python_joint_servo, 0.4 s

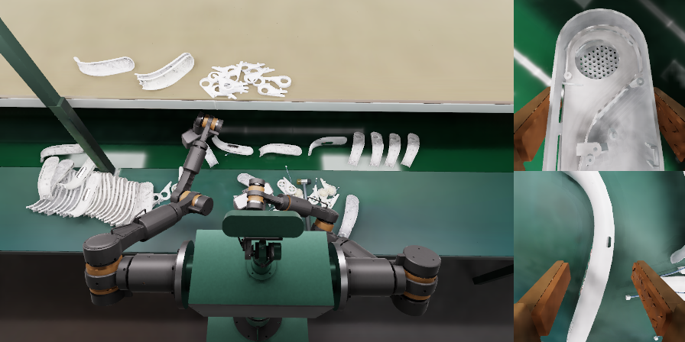R joints 144 -120 25 82 36 -117 -123, 327 38 77, 15 8 -98, 49 -87 0, 38. L joints -137 -118 94 -56 34 94 -56, 664 295 42, 28 22 -93, 64 -77 2, 51. Camera -169 13 1187, 51 0 -86, 1 -100 1
right.servo_j([2.511, -2.097, 0.434, 1.423, 0.624, -2.038, -2.145])
right.gripper.move(0.038)
left.servo_j([-2.396, -2.054, 1.636, -0.979, 0.588, 1.648, -0.969])
left.gripper.move(0.051)

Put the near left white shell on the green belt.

left.servo_j([-2.516, -1.995, 1.617, -0.694, 0.506, 1.508, -1.042])
left.gripper.move(0.049)
